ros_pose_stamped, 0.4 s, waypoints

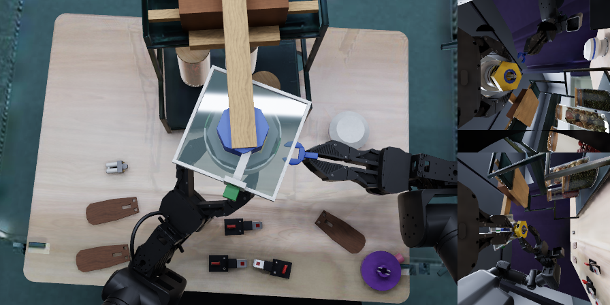R 360 -80 252, 6 95 31, -100 7 -1, 9. L 361 50 269, 67 -58 47, 66 75 0, 84. Camera 167 53 1206, 20 1 -98, 6 -100 0
right_pose: {position: {x: 0.3600, y: -0.0797, z: 0.2523}, orientation: {x: -0.404, y: 0.427, z: 0.550, w: 0.593}}
right_gripper: {position: 0.0094}
left_pose: {position: {x: 0.3614, y: 0.0497, z: 0.2685}, orientation: {x: 0.179, y: 0.483, z: -0.301, w: 0.803}}
left_gripper: {position: 0.0841}

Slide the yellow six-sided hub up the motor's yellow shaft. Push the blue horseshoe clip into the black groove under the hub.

right_pose: {position: {x: 0.3599, y: -0.0798, z: 0.2524}, orientation: {x: -0.404, y: 0.427, z: 0.550, w: 0.593}}
right_gripper: {position: 0.0000}
left_pose: {position: {x: 0.3616, y: 0.0490, z: 0.2751}, orientation: {x: 0.169, y: 0.482, z: -0.290, w: 0.809}}
left_gripper: {position: 0.0692}
